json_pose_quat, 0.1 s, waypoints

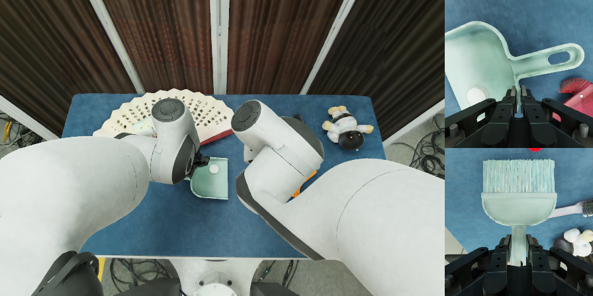R 441 -238 148, -2 -54 -84, 100 -5 0, 20. L 470 81 55, -4 -4 -100, 24 97 -5, 5. Camera 211 -32 850, 37 2 -93, 4 -100 -1
{"right": {"position": [0.441, -0.238, 0.148], "rotation": [0.195, 0.695, 0.662, -0.203], "gripper": 0.020}, "left": {"position": [0.470, 0.081, 0.055], "rotation": [0.015, -0.119, -0.992, 0.022], "gripper": 0.005}}

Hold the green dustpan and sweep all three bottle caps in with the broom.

{"right": {"position": [0.439, -0.236, 0.132], "rotation": [0.200, 0.698, 0.657, -0.204], "gripper": 0.000}, "left": {"position": [0.468, 0.079, 0.035], "rotation": [0.011, -0.115, -0.993, 0.022], "gripper": 0.000}}
